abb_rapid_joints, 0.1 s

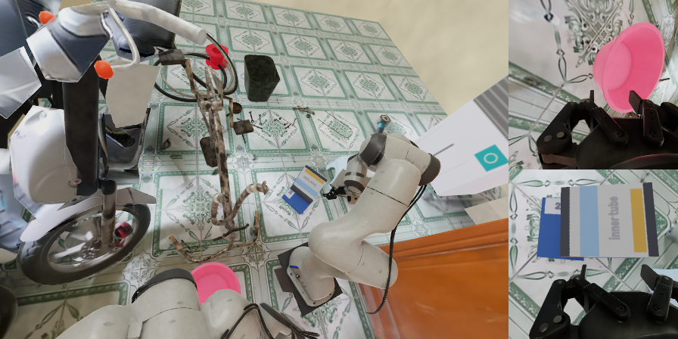R joints -48 52 -9 -116 79 150 21, 302 -812 149, 37 14 -92, 46 -89 5, 88. L joints -73 62 -42 -107 65 110 -92, -120 -71 197, 46 22 -86, 77 38 51, 61. Camera 80 1 1229, 39 -34 -86, -38 -91 18
T_ROB_R: MoveAbsJ [-48.1,52.2,-9.2,-115.9,79.0,149.7,21.4], vmax, fine, tool0;
T_ROB_R: g_MoveTo 87.6;
T_ROB_L: MoveAbsJ [-72.7,61.5,-41.6,-106.9,65.4,110.4,-92.0], vmax, fine, tool0;
T_ROB_L: g_MoveTo 60.6;

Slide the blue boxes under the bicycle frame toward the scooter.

T_ROB_R: MoveAbsJ [-48.3,53.4,-10.1,-114.6,75.9,147.1,24.1], vmax, fine, tool0;
T_ROB_R: g_MoveTo 87.2;
T_ROB_L: g_MoveTo 60.5;
